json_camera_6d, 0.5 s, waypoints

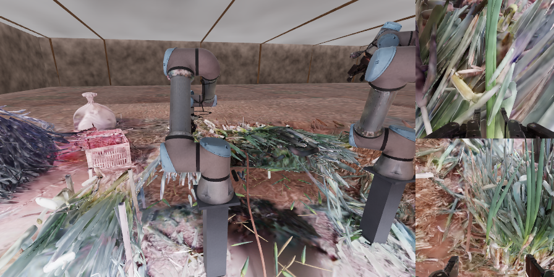R 887 -348 1243, -10 67 73, -97 9 -22, 88. L -136 -10 1458, -3 95 30, -76 18 -63, 29. Camera 628, 0 -95 -32
{"right": {"position": [0.887, -0.348, 1.243], "rotation": [0.216, 0.732, -0.646, -0.971, 0.094, -0.218], "gripper": 0.088}, "left": {"position": [-0.136, -0.010, 1.458], "rotation": [0.652, 0.242, -0.719, -0.758, 0.176, -0.628], "gripper": 0.029}}

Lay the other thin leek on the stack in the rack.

{"right": {"position": [0.887, -0.348, 1.243], "rotation": [0.216, 0.732, -0.646, -0.971, 0.094, -0.218], "gripper": 0.088}, "left": {"position": [-0.136, -0.008, 1.456], "rotation": [0.654, 0.242, -0.717, -0.756, 0.176, -0.631], "gripper": 0.000}}
